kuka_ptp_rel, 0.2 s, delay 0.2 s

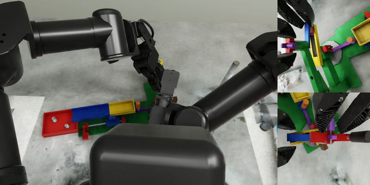R joints -115 -21 130 -139 -158 -49 -70, 395 -57 134, 51 -12 -85, -24 -97 -1, 36. L joints -112 23 -111 -89 -117 -30 50, 467 -50 206, -12 -48 -87, 97 -24 0, 32. Camera -20 18 833, 59 2 -81, 4 -100 0

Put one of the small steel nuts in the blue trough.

R: PTP_REL {A1 -3.53, A2 -2.67, A3 -4.64, A4 -2.19, A5 -3.42, A6 2.67, A7 -2.86}
R: GRIP(36.5)
L: PTP_REL {A1 -2.24, A2 1.14, A3 0.41, A4 -0.11, A5 0.12, A6 -0.41, A7 2.54}
L: GRIP(33.4)
